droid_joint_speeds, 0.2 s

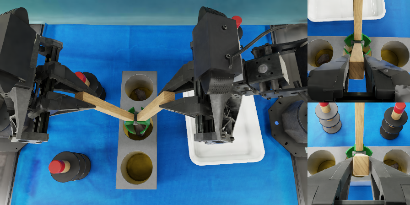R joints 5 -13 8 -3 44 6, -29 -19 342, 0 77 -63, 100 0 -1, 16. L joints -8 -30 22 9 50 -13, -30 111 340, 0 -75 -66, -100 -1 1, 16. Camera -136 -2 676, 29 1 -96, 2 -100 -1

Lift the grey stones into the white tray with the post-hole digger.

[0.01, 0.00, 0.00, -0.01, 0.00, 0.01, 1.00, 0.00, 0.00, -0.01, 0.02, -0.02, 0.02, 1.00]
